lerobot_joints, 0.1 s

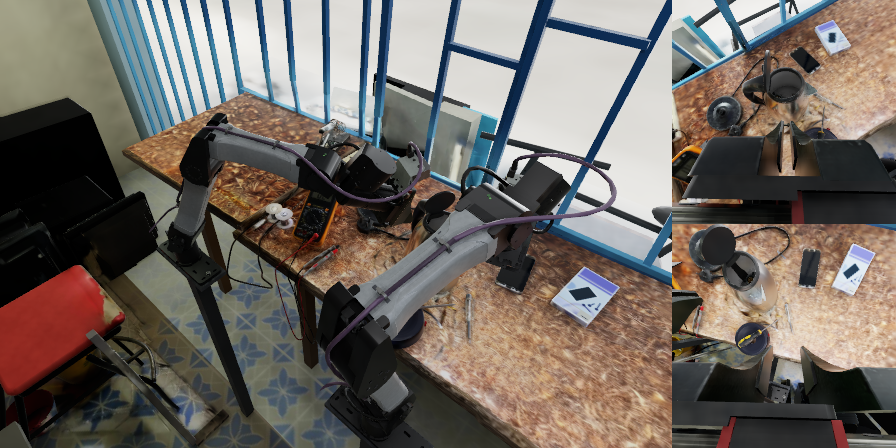R joints -13 70 85 -65 -19 -21, 280 -339 289, 66 19 -73, 26 -96 -1, 43. L joints -64 115 107 -24 -32 -14, 319 -139 240, 79 -41 -45, -49 -87 -6, 9. Camera -278 -458 853, 54 48 -70, 67 -75 0
{"right_j1.pos": -13.1, "right_j2.pos": 70.0, "right_j3.pos": 84.8, "right_j4.pos": -65.3, "right_j5.pos": -19.2, "right_j6.pos": -20.9, "right_grip.pos": 50, "left_j1.pos": -63.7, "left_j2.pos": 115.3, "left_j3.pos": 106.9, "left_j4.pos": -24.1, "left_j5.pos": -31.6, "left_j6.pos": -14.4, "left_grip.pos": 11}

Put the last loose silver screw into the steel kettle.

{"right_j1.pos": -13.1, "right_j2.pos": 70.0, "right_j3.pos": 84.8, "right_j4.pos": -65.3, "right_j5.pos": -19.2, "right_j6.pos": -20.9, "right_grip.pos": 50, "left_j1.pos": -61.4, "left_j2.pos": 127.8, "left_j3.pos": 120.1, "left_j4.pos": -22.2, "left_j5.pos": -30.8, "left_j6.pos": -13.0, "left_grip.pos": 0}
